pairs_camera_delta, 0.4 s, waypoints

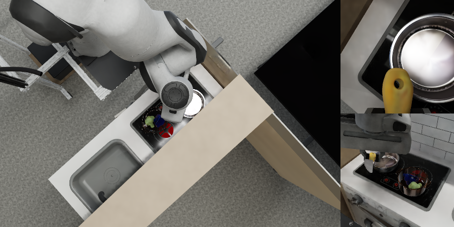R 30 -77 1145, 6 -12 99, -24 96 13, 19. Camera 1217, -1 -4 -100

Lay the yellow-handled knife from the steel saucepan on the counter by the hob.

position x=-16 y=-11 z=-1 rotation rx=-2.6 ry=+5.7 rz=-21.7 grip=-19
